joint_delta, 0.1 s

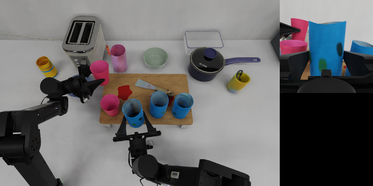R joints 72 106 40 82 63 157, 273 17 186, 98 12 12, 11 -99 13, 66. L joints 3 115 59 77 72 152, 445 159 204, 35 -93 10, -93 -33 14, 63. Camera 43 -12 789, 47 1 -88, 1 -100 -1

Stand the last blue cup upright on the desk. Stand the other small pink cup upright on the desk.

R455543534503471548486 L466554538530508543485
